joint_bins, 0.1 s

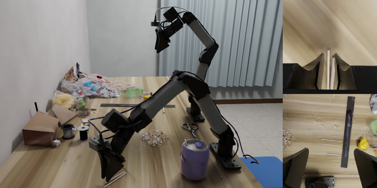R joints -10 77 126 -87 -6 -10, 249 -271 425, 78 -5 -62, 0 -100 7, 87. L joints 11 124 84 -6 -26 -24, 513 394 44, 54 54 -64, 71 -70 0, 20. Camera 424 1114 597, -6 -95 -31, -100 6 0

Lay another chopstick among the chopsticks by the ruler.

128 128 128 128 128 128 255 128 129 128 130 128 128 62
